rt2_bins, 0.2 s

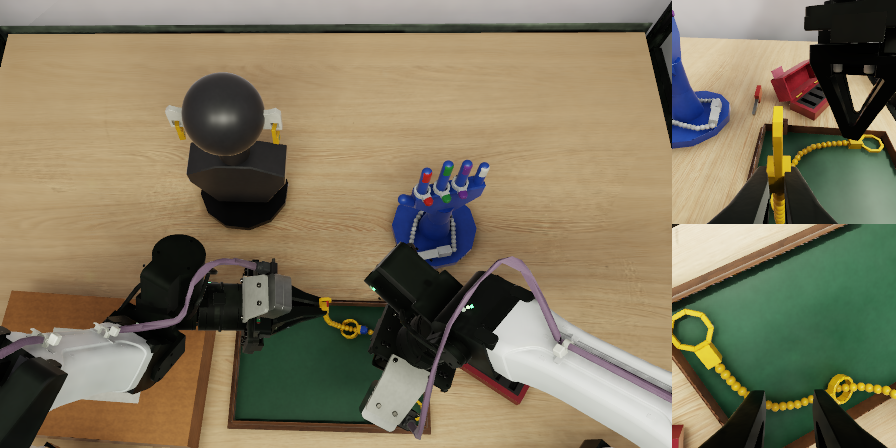R 156 -77 85, -5 30 -95, 42 87 26, 25. L 221 17 116, 4 -97 -23, -100 -4 0, 10. Camera 6 -1 871, 40 -1 -92, -1 -100 1

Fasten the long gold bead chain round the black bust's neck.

0 123 124 122 117 118 142 182 128 128 128 128 128 128 255
